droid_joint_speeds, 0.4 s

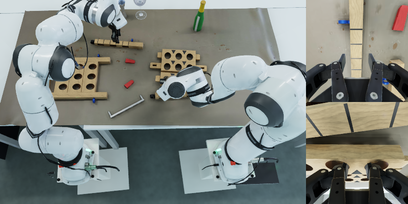R joints 39 -4 2 -151 -78 156 -61, 377 -110 35, 57 -3 -82, 8 100 2, 33. L joints -9 28 -17 -95 9 122 72, 639 198 70, 0 0 -100, -99 11 0, 52. Camera -228 -16 1160, 39 1 -92, -1 -100 -2

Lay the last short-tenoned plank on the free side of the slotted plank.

[-0.03, 0.00, 0.03, 0.00, 0.00, 0.00, -0.01, 1.00, 0.00, 0.00, 0.00, 0.00, 0.00, 0.00, 0.00, 0.40]
